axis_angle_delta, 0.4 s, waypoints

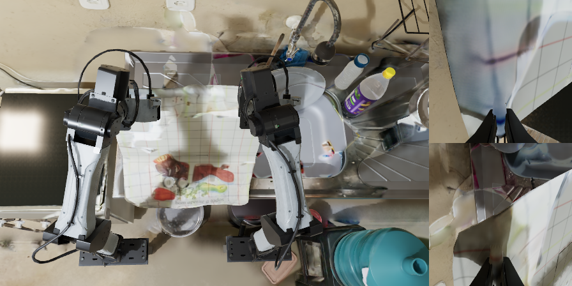R 359 -154 356, 56 1 -83, -83 1 -56, 9. L 355 164 355, 56 3 -83, -83 0 -56, 9. Camera 0 -4 1148, 30 -7 -95, -2 -100 7

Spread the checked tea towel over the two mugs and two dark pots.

right position: 7.1 0.1 -1.1; rotation: -0.30 -0.95 0.06 2.9; gripper: 0.0
left position: 7.3 -0.5 -1.0; rotation: -0.18 -0.92 -0.34 3.1; gripper: 0.0
